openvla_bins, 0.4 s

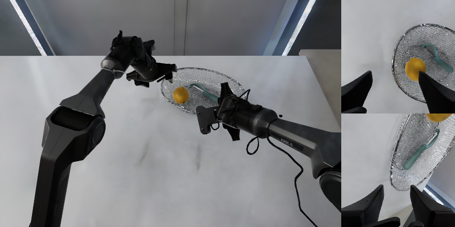R 182 -6 736, 20 -1 98, -20 -98 3, 46. L -41 -111 811, 30 27 91, 95 -13 -27, 80. Camera 714, 0 -57 -82

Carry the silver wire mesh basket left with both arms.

130 134 132 128 128 128 117 127 130 135 128 128 128 206
